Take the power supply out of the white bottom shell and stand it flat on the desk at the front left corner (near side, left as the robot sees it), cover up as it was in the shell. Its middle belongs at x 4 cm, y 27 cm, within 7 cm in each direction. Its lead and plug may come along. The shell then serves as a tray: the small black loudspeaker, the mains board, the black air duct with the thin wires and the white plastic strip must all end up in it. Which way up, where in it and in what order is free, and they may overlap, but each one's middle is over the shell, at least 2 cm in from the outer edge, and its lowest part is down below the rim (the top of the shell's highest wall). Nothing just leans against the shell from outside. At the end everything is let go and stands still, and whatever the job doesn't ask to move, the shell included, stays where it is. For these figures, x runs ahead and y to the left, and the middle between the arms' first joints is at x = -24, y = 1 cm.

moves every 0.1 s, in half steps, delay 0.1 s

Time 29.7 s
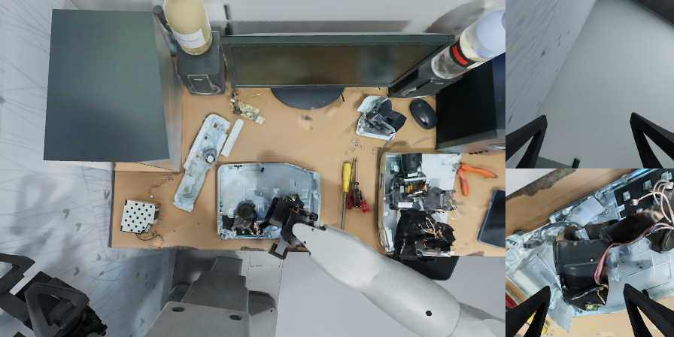C587 R527719232501600502409500542079e615653170 L426599225499427569590469469090e429674084

R421494624494498510500
R420500623494498510500
R419504628492498512500
R417504632492500512500e411516611
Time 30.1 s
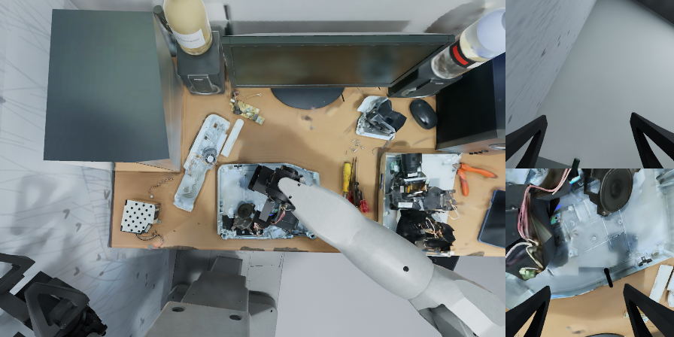C587 R515717253494600498409495542079e603659187 L426599225499427569590469469090e429674084

R416504633492500512500e407506613
R415500635492498512500e401500611
R421498624494498510500e403498596
R426500613494498510500e405494588
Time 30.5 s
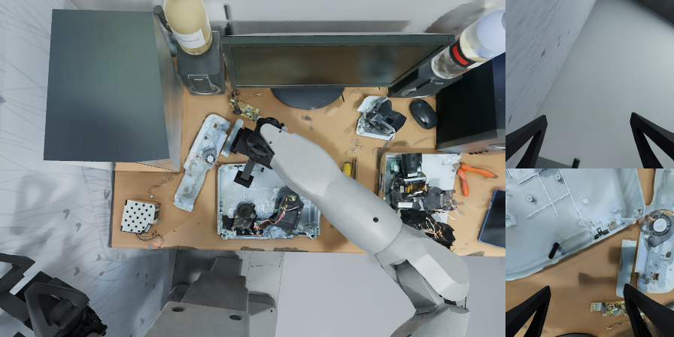C587 R502719276487599492410492542079e587661205 L426599225499427569590469469090e429674084

R437514591495498509500
R448524574495498506500
R467540545496500505500
R479552522496500505500
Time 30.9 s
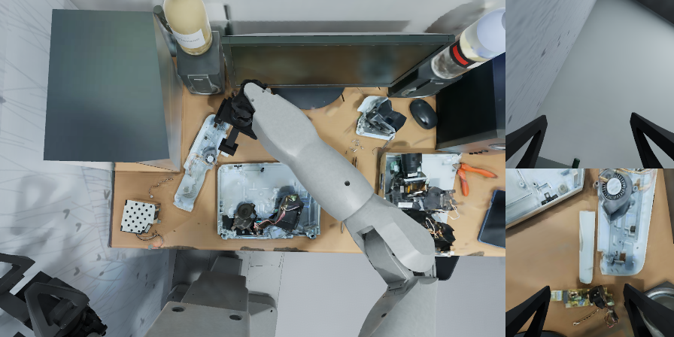C587 R491722294481598488410488541079e572661217 L426599225499427569590469469090e429674084

R493548502
R500540497
R501522498
R499508502
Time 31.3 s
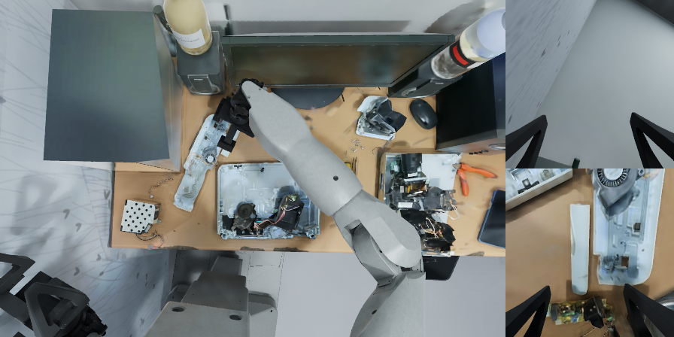C587 R490730295480597487410487542079e568663218 L426599225499427569590469469090e429674084

hold
hold
hold
hold
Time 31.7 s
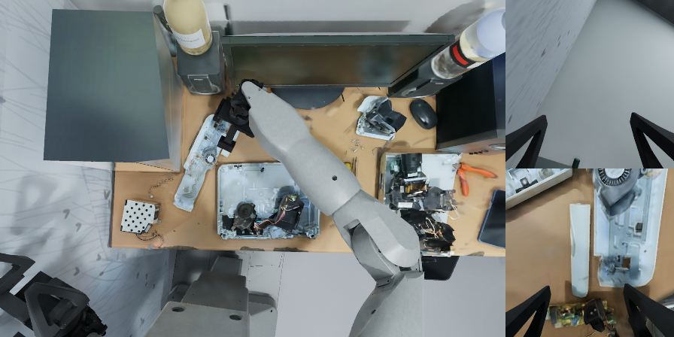C587 R489731295480597486410487542079e567663218 L426599225499427569590469469090e429674084

hold
R500504497500502500460
R502510494500502500460
R504510493500502500469
R504514493498504499489
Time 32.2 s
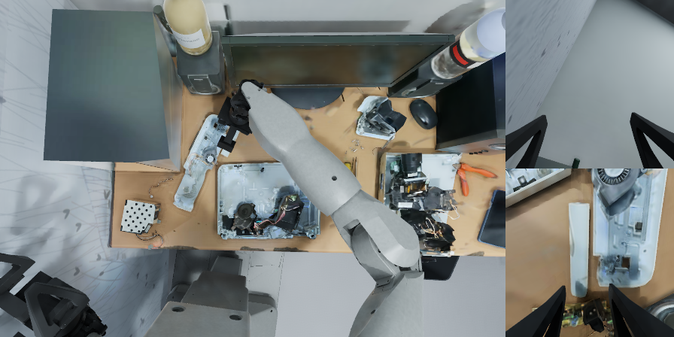C587 R489731295479597487410487542040e567663218 L426599225499427569590469469090e429674084

R505518494
R505516497
R505514497
R504516498500504500500
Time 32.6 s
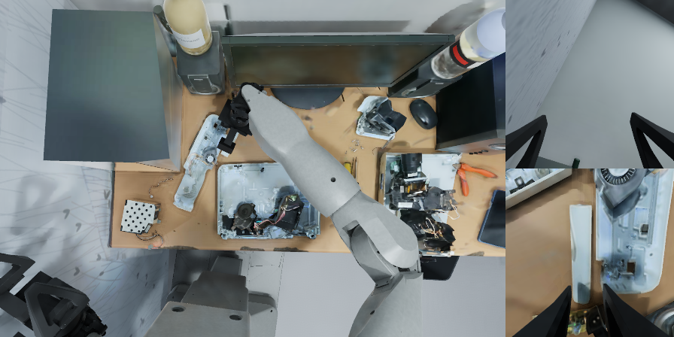C587 R489734294480597487411487543034e567664217 L426599225499427569590469469090e429674084

R503514497
R503516497
R503518497
R503514500
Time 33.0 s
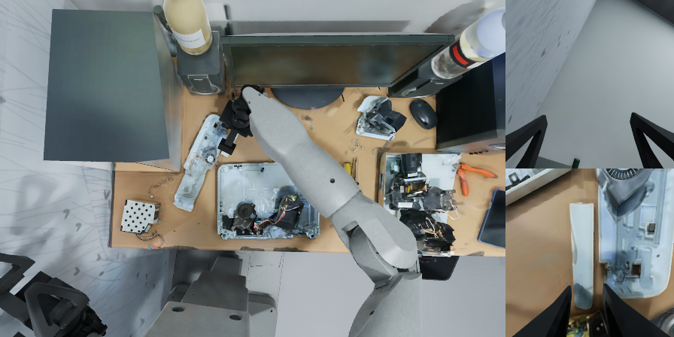C587 R490736294479597487411487544034e567665216 L426599225499427569590469469090e429674084

R498514499
R497516497
R497514497
R498516496
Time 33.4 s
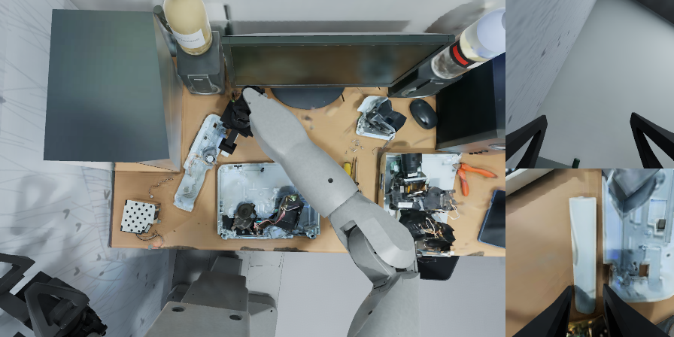C587 R490739294479597488412487545034e566666216 L426599225499427569590469469090e429674084

R500516497
R501514498
R500500500
hold
